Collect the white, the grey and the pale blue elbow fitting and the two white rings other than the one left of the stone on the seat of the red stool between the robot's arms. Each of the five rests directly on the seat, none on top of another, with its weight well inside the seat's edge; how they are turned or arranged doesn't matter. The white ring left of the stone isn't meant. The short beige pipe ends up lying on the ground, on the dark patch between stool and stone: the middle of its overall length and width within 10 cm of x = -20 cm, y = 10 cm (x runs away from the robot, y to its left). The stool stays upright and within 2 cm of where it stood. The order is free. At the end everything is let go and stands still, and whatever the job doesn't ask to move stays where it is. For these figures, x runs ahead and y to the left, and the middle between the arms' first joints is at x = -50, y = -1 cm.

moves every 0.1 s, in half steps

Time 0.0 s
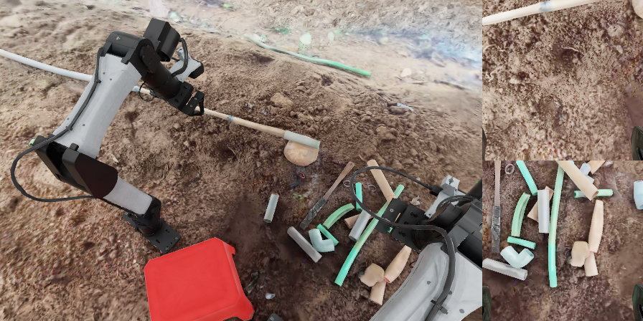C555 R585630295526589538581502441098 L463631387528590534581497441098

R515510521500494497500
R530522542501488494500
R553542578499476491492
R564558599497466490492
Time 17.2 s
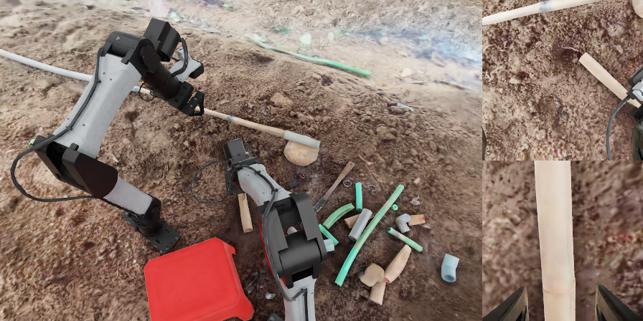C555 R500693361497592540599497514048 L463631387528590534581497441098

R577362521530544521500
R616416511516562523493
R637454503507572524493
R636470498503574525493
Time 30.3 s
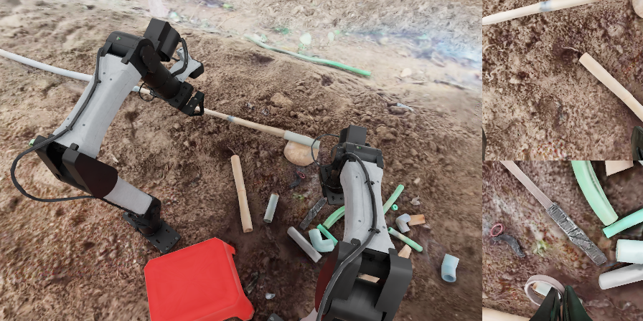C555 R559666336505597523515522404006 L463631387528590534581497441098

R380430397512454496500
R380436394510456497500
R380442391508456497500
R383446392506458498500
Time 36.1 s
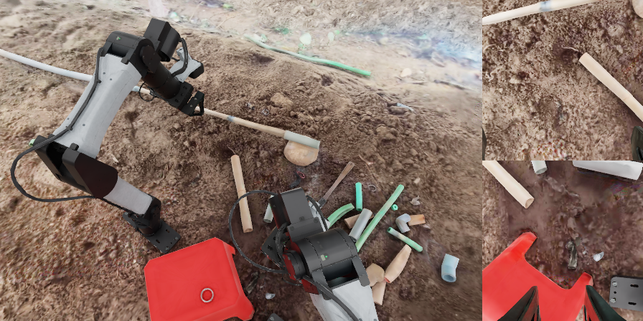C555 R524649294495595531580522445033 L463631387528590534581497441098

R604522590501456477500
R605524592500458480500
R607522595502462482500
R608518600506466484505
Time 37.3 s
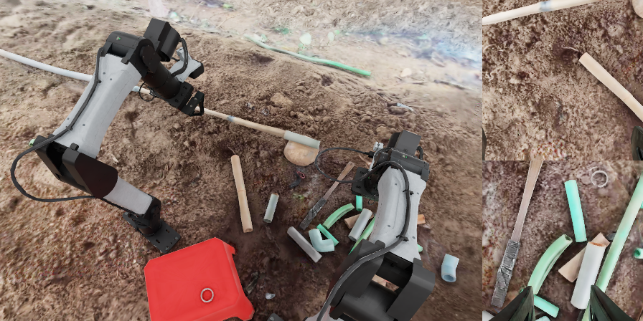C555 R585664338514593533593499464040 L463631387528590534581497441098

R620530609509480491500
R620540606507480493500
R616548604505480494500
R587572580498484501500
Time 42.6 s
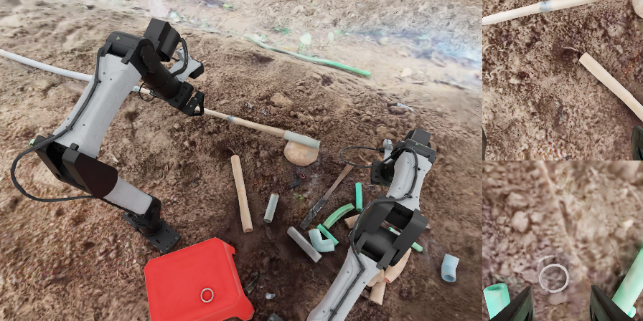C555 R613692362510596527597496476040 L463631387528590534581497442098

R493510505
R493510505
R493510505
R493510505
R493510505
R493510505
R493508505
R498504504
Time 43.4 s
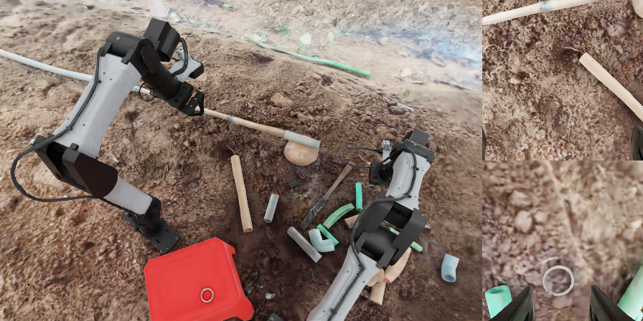C555 R612693362509596527597498477040 L463631387528590534581497442098

hold
R501496502
R502494503
R502494503
R504494502
R504492502
R504492502
R504492502
R504492502
R503506500500500500500
R502520499497500502500
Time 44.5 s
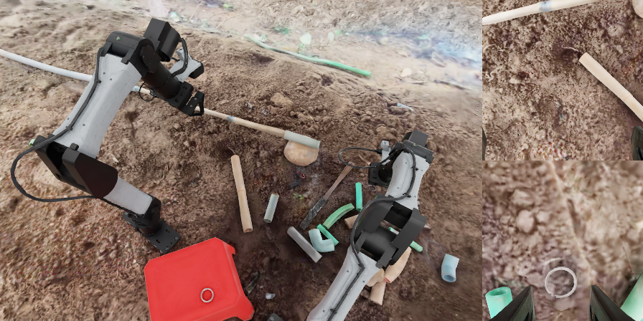C555 R612694362508596526597498477040 L463631387528590534581497442098

R500534497495500503500
R501540494493500505500
R501534494493500505500
R502528496
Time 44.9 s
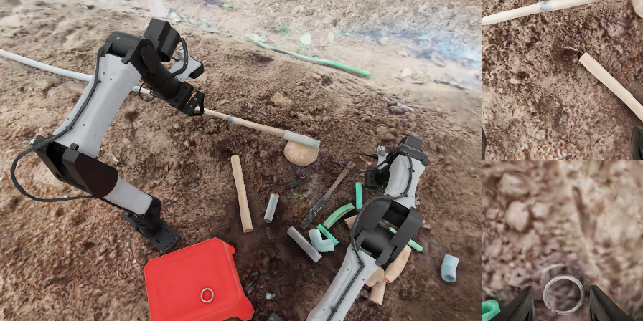C555 R611701361505597523597500477040 L463631387528590534581497442098

R502518496497500502500
R501524494
R500526493
R499528491494500502500
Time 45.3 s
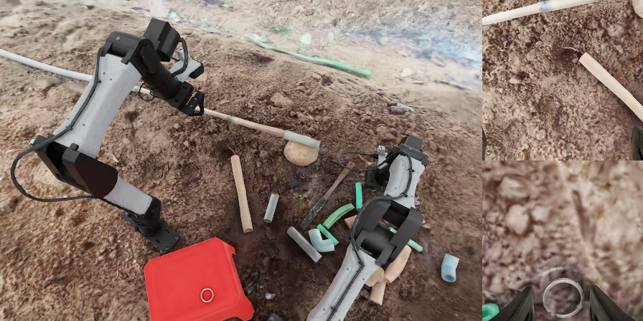C555 R612701362505597523597500477040 L463631387528590534581497442098

R499530491492500503500
R497528490492500503500
R500518490496500501500
R501508492
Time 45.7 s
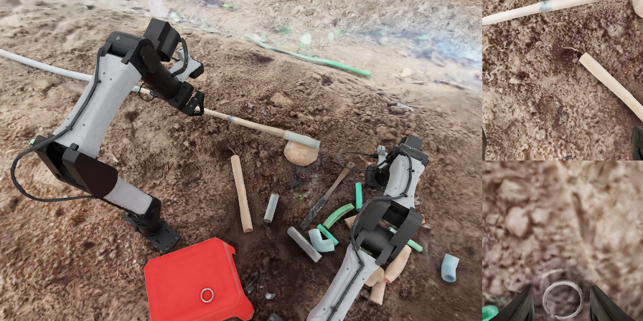C555 R612701362505597524597500477040 L463631387528590534581497442098

R501510492
R501510492
R501508494
R501508492
R503508493
R501510492
R501508492
R501510492
R501510492
R501510492
R501508492
R501510492
R501510492
R501510492497500500495
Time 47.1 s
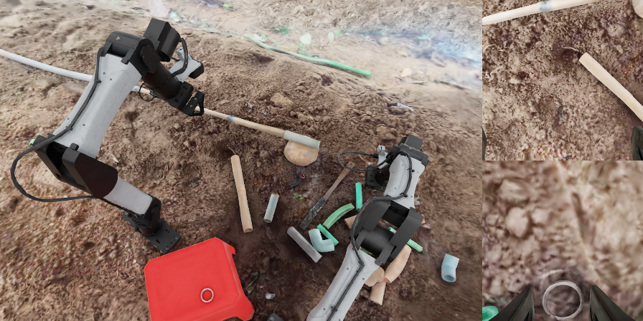C555 R612701362505597524597500477040 L463631387528590534581497442098

R501510492497500500495
R500510490496500501493
R499510488496500501493
R500510490496500501493
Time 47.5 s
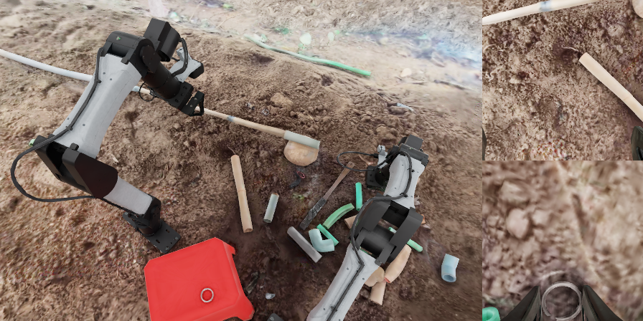C555 R612701362505597524597500477030 L463631387528590534581497442098

R500510490496500501493
R500510490496500501493
R500510490496500501493
R500510490496500501495
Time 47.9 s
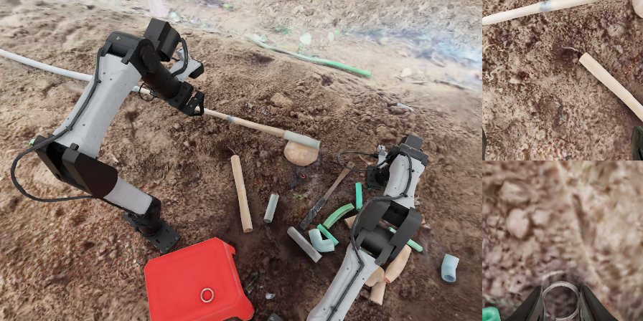C555 R612701362505597524597501477026 L463631387528590534581497442098

R500510490496500501495
R504478495502500496506
R507446500507500493500
R508422501510500490500
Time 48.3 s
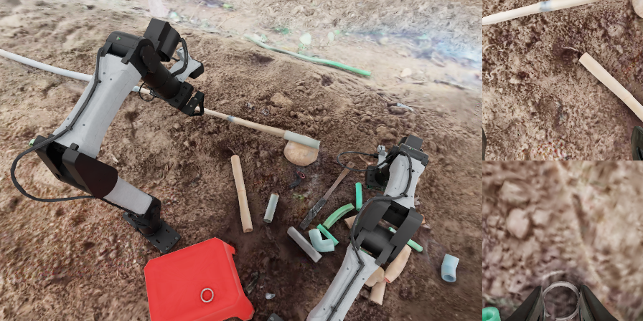C555 R612701362505597524597501477026 L463631387528590534581497442098

R511396505516500488500
R513372508521500485500
R514356512526500481500
R511368509523500484500
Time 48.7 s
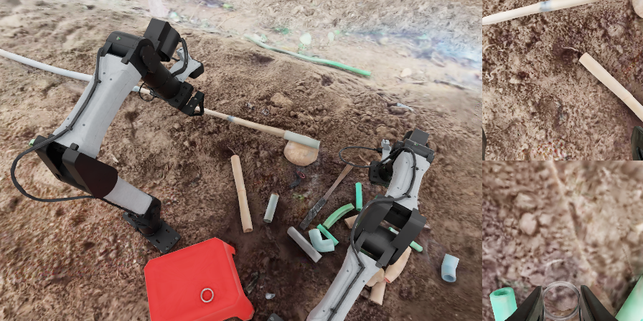C555 R612691363508596528597498477026 L463631387528590534581497442098

R509388506520500486500
R507448503510500493500
R504492502502500496500
R506492501
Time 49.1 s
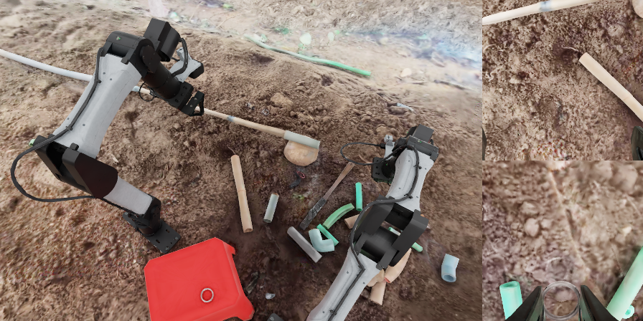C555 R612687363510595531597497477026 L463631387528590534581497442098

R506490501
R507488500
R507488500
R507486503
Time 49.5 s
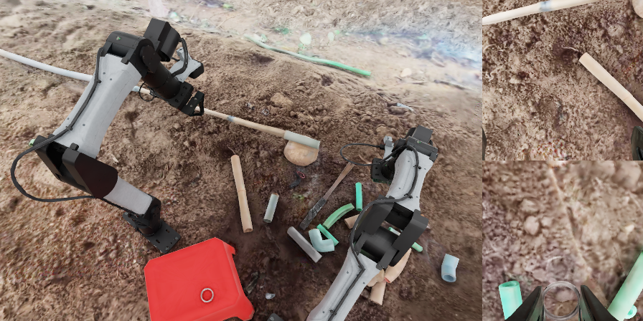C555 R612688363509595530597498477026 L463631387528590534581497442098

R508482501
R510482503
R510482503
R510482503
R510482503
R510482503
R507482503
R507482503
R493462497
R480440490
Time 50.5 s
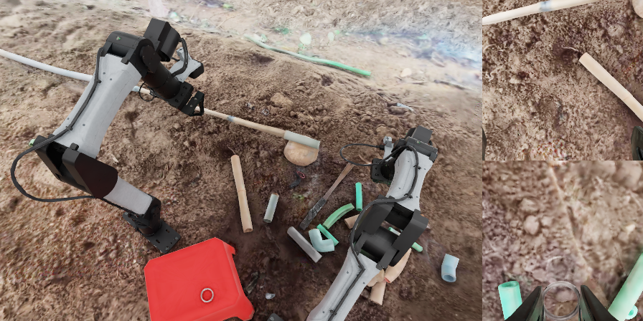C555 R612689363509595530597498477026 L463631387528590534581497442098

R447408474505496497500
R421368465508492494500
R391352455512484489500
R374366448515476487500
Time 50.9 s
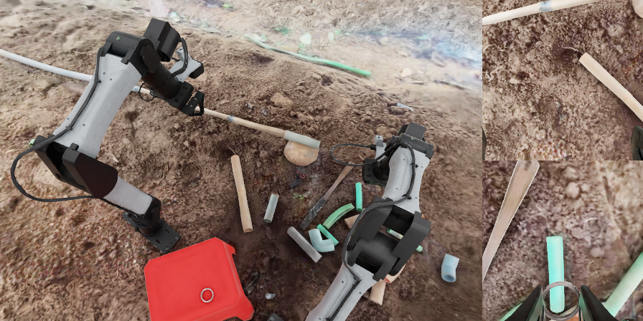C555 R597678355506596528599499483026 L463631387528590534581497442098

R364394437512470489500
R362416434507468490500
R363426433506466491500
R362428434507466490500
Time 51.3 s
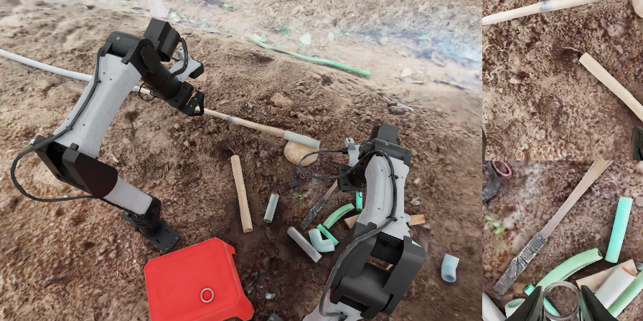C555 R573668343503596529600497501026 L463631387528590534581497442098

R364430430509466491500
R363432426507466493500
R363438426505466494500
R363444426505466494500
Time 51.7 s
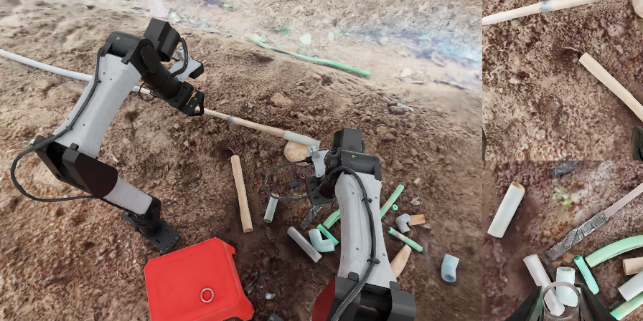C555 R548660331498596529597495523026 L463631387528590534581497442098

R365450425504468495500
R367454423505472497500
R368458425504474499500
R368462425503476500500
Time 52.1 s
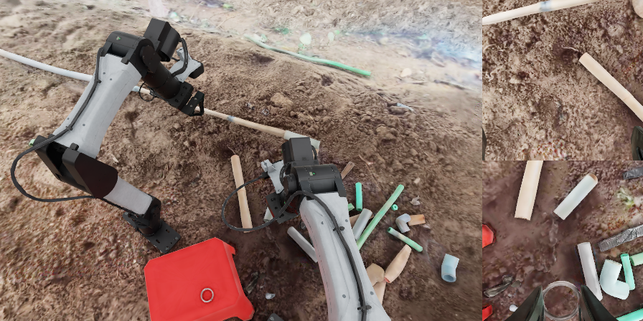C555 R522654318492596526589495546026 L463631387528590534581497442098

R368466425501476502500
R368468425501478502500
R369464427502480503500
R368458432505480507500
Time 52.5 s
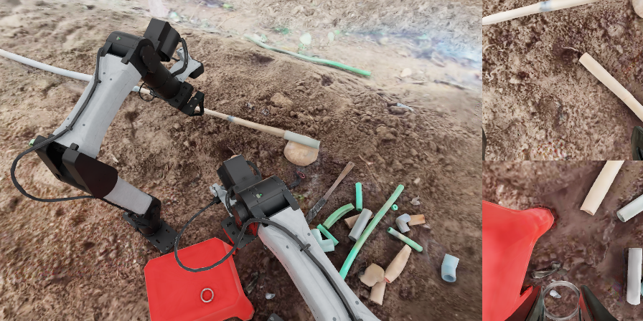C555 R501653305489598519578497563026 L463631387528590534581497442098

R367462441504482509500
R367478441500482507500
R393508454499488506500
R418528465500494507500
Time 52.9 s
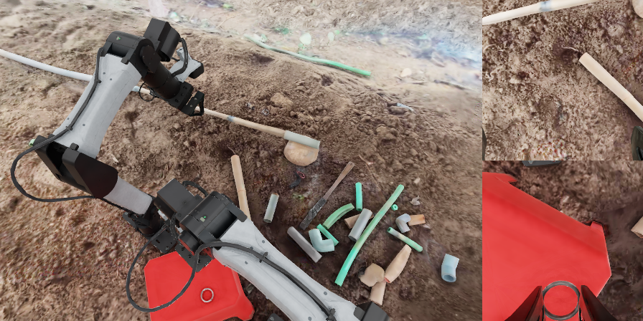C555 R477652293483597515565500576026 L463631387528590534581497442098

R457532484502502506500
R487540489
R500534497500506500500
R502526499
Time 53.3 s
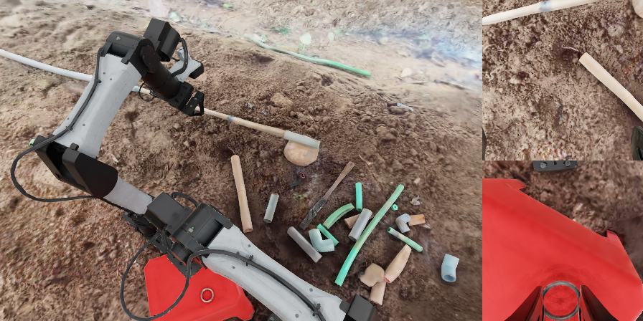C555 R473659292482597514565501576026 L463631387528590534581497442098

R502512499
hold
R500494500505504504500
R500492500505504504500
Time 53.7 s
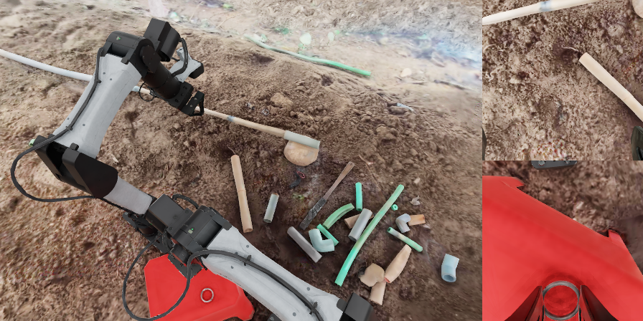C555 R473661292483598514566501575026 L463631387528590534581497442098

R500492500
R500492500
R502492499
R502492499
R500492500
R502492499
R502492499
R502492499
R502492499
R500492500504502502514
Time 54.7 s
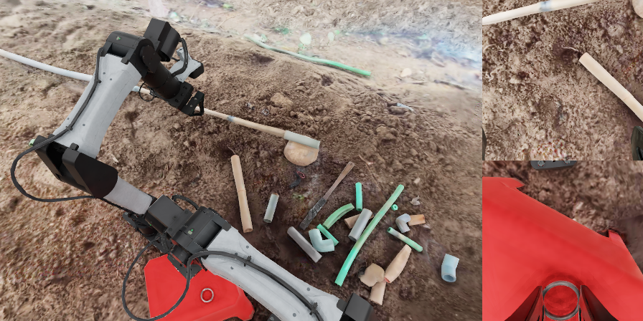C555 R473661292483597514566500575026 L463631387528590534581497442098

R502492499502502503512
R501492502502500503506
R501492502
R501492502
R503492500
R508468497508500511500
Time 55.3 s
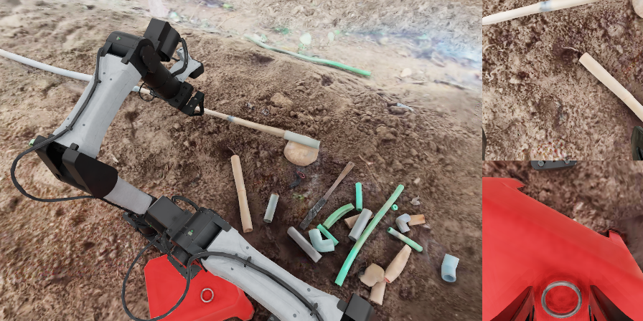C555 R473661291483597515566500575038 L463631387528590534581497442098

R514442492516500518500
R536414492520512528500
R554402496520524532500
R575436508510546525505
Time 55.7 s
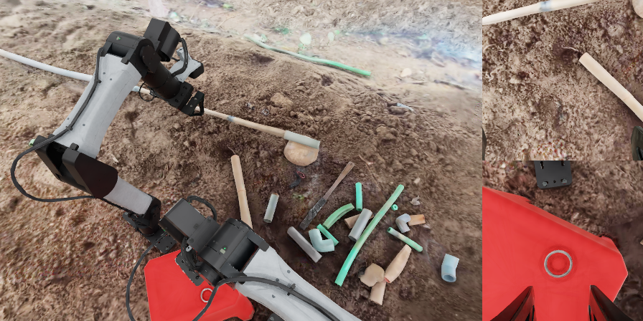C555 R478648290469591526570503571039 L463631387528590534581497442098

R590476519496562515505
R596510525486572508505
R596518527485576506500
R596518525487576509500
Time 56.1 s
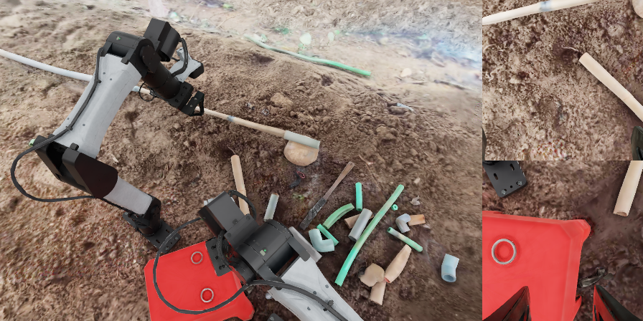C555 R493648294475592531591510541045 L463631387528590534581497442098

R598516523490578510500
R600518519491576509505
R599522518491576509505
R599526518494576509500
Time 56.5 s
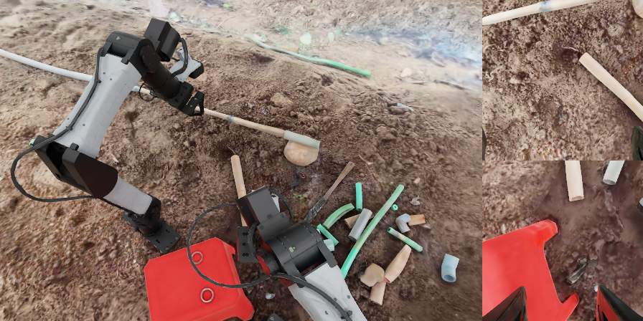C555 R509652298485593535599516501049 L463631387528590534581497442098

R599528518494576509500
R597530519497576510500
R597532519500574510500
R600534517500576510500
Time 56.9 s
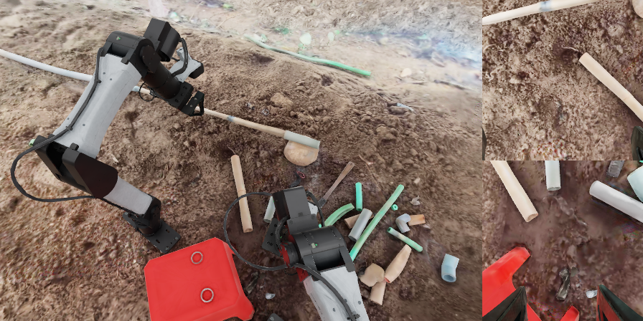C555 R525658302495593537590520461049 L463631387528590534581497442098

R604534514501578509500
R603538513501576509500
R600540509500576507500
R599544508500574507500
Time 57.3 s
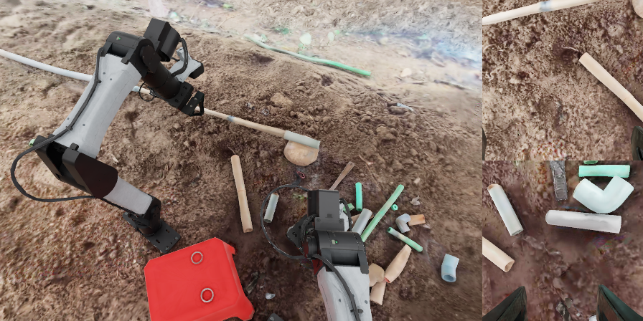C555 R542665305507592538565525428049 L463631387528590534581497442098

R597548509500574507500
R599560508497576507500
R602566508496576508500
R591584511489566508500
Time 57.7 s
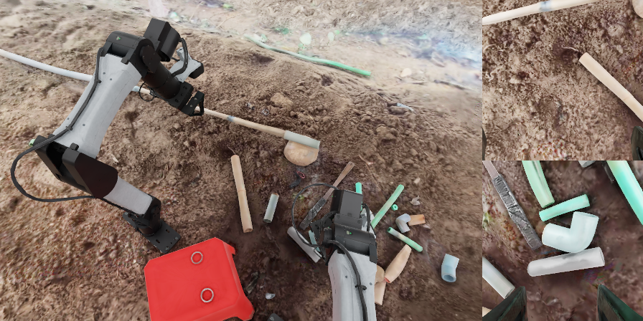C555 R558674309517592534532528409049 L463631387528590534581497442098

R578596513483556510500
R547586511481536508500
R525568507482520506500
R514536502490510503500
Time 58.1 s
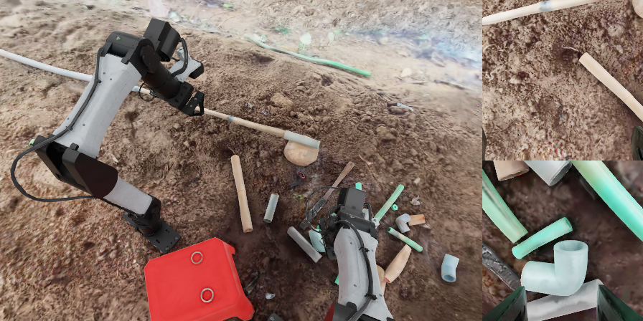C555 R564688311517596522515520403049 L463631387528590534581497442098

R512516499494506499500
R512504499
R510502497
R510502497
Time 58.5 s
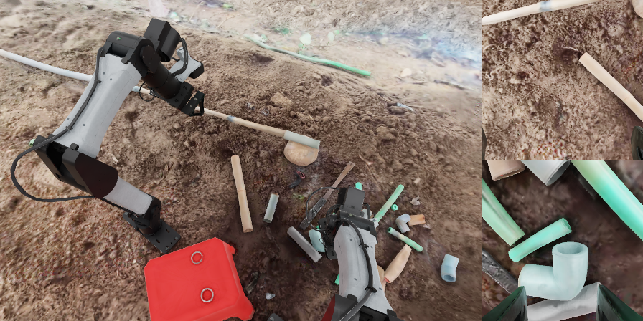C555 R565689312517596522514519403049 L463631387528590534581497442098

R509502496
R509502496
R509502496
R510502497
R509502496
R508502497
R508502497
R508502497
R508502497
R508502497
R506502498
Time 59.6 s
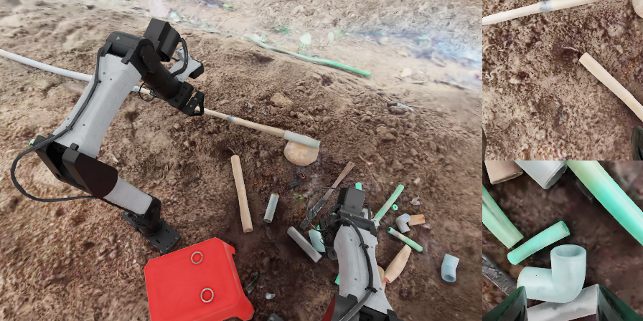C555 R565689311518596521513519403049 L463631387528590534581497442098

R504502499
hold
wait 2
R502516503497502502500
R505532507493502505500
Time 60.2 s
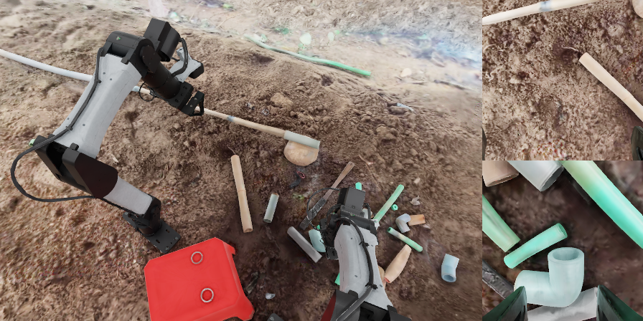C555 R566690311518596520513518402049 L463631387528590534581497442098

R505544507489502505500
R502546506489500505500
R502538506492500506500
R502532506493500505500
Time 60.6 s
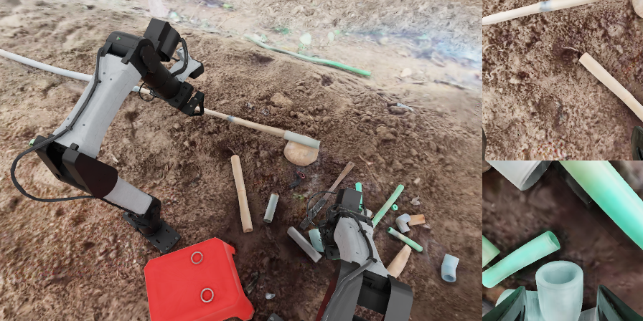C555 R567699311515598512511510401049 L463631387528590534581497442098

R499526506495500503500
R497520507498498504500
R497514507498498504500
R498512504
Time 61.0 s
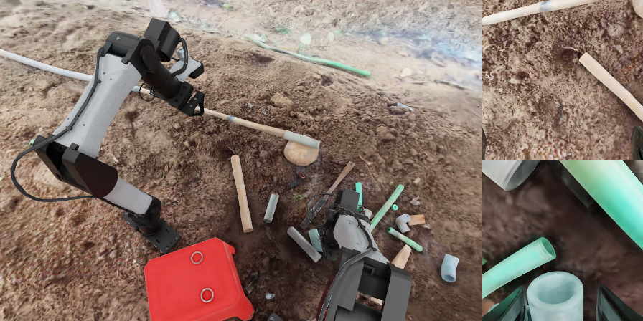C555 R567702311514599509511508401049 L463631387528590534581497442098

R497506507
R497500507
R497500507
R497500507
R497498507
R497498507
R497498507
R496498505
R497498507
R497498507
R497498507
R497498507
R497498507
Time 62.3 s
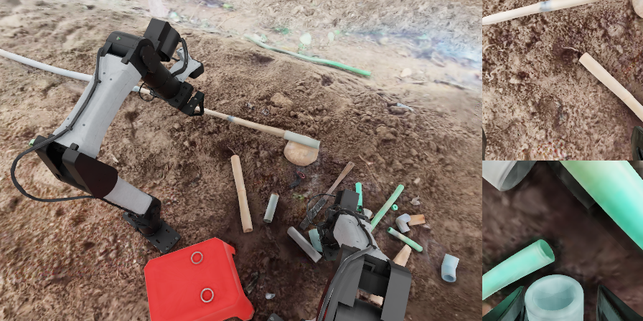C555 R567703311514599508511507401049 L463631387528590534581497442098

R497498507501498502460
R497498507501498502460
R499498506501498502468
R499496506501498502467
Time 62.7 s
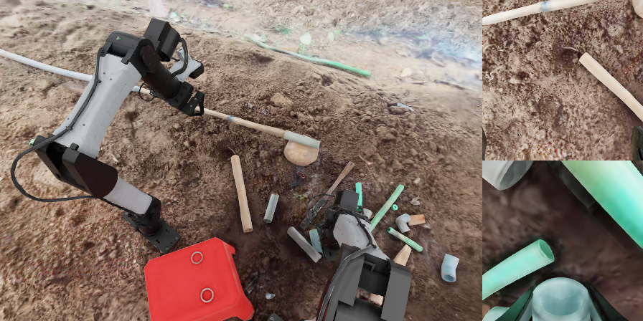C555 R567704311513599508511507401034 L463631387528590534581497442098

R499496506501498502467
R497476507506498498490
R499458506510498497490
R498428504518498494490
R496404505525498490490
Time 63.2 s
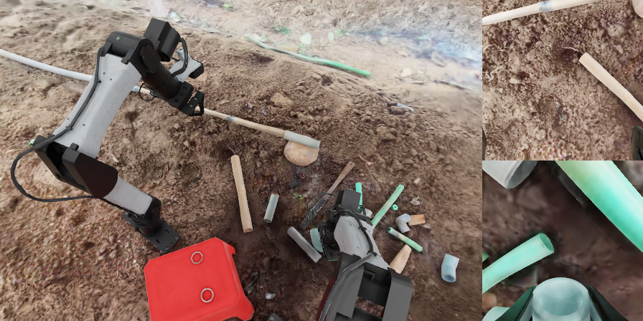C555 R566699311514598511511510401034 L463631387528590534581497442098

R497394502528498487490
R494398495528498487490
R493416493522500489490
R494432495519500492490
